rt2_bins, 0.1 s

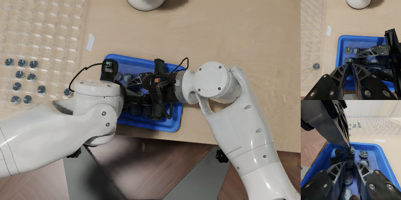R 470 63 17, 2 79 -61, 100 -2 0, 25. L 460 96 62, 34 -4 -94, -7 -100 2, 8. Camera 296 19 869, 18 -1 -98, 5 -100 2

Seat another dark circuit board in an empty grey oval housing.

0 128 128 128 128 128 128 190 128 126 127 128 128 128 242
